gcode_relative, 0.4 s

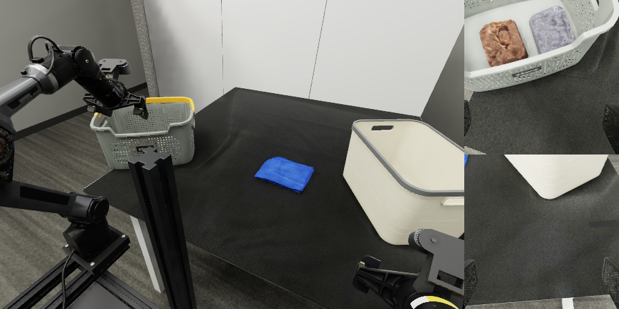R 93 -343 200, 80 -6 -60, -9 -100 -1, 106. L 245 386 287, 57 15 -80, 26 -96 1, 107. Camera -229 -179 601, 74 35 -57, 43 -90 0

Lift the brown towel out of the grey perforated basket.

T2 G91 G1 X66.1 Y69.4 Z-44.2 A-2.8 B9.1 C9.0 S106.6
